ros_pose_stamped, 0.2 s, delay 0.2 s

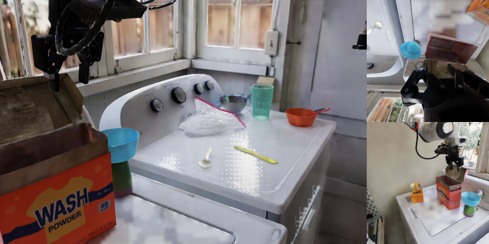R 638 117 319, 23 1 -97, -11 99 -1, 62. Camera 92 458 462, 58 -74 -34, -78 -62 0
pose: {position: {x: 0.6384, y: 0.1174, z: 0.3187}, orientation: {x: -0.057, y: 0.992, z: -0.001, w: 0.115}}
gripper: {position: 0.0622}

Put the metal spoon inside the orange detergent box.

pose: {position: {x: 0.6002, y: 0.0617, z: 0.3079}, orientation: {x: -0.139, y: 0.988, z: 0.004, w: 0.071}}
gripper: {position: 0.0625}
